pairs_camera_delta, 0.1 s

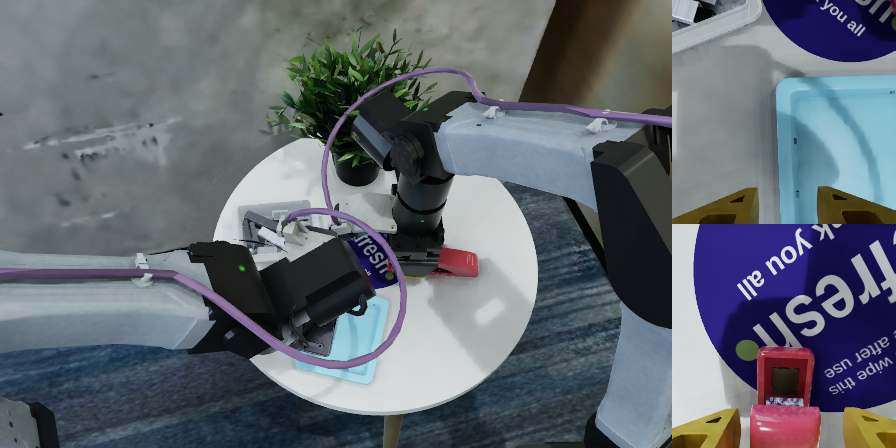R 93 35 790, -4 53 85, 1 -85 53, 40. L -37 103 711, 15 9 98, 96 21 -17, 21. Camera 718, 1 -54 -84

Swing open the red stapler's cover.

R: position x=+11 y=+2 z=-7 rotation rx=-1.1 ry=+6.9 rz=-1.5 grip=+1 | L: position x=-8 y=-29 z=-8 rotation rx=-0.3 ry=+7.5 rz=+11.0 grip=-1
